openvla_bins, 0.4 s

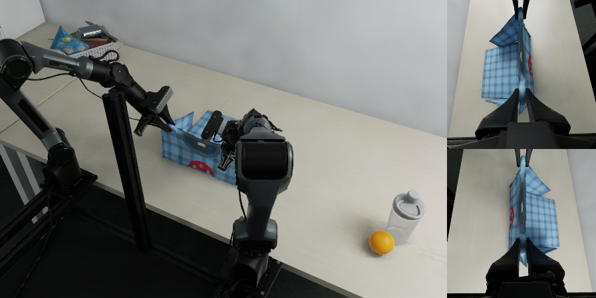R 11 -3 1202, -28 22 93, 45 -83 33, 12. L -159 -67 1274, 61 59 53, -45 81 -38, 12. Camera 955, 0 -74 -67

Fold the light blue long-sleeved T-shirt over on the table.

117 154 126 112 119 124 0 118 155 126 119 129 143 0
